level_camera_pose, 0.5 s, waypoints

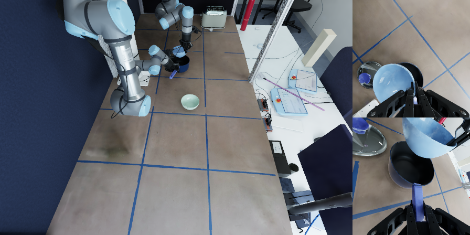R -2 920 1128, 54 81 24, 84 -49 -23, 28. L 71 813 1252, -1 100 2, 74 2 -68, 7. Camera 987, -1 82 58, 100 1 0
R500730532554581524584451477028 L518703563499600502574502432007

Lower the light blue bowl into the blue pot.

R500730532554581524584451477000 L517703556500600501574500432000
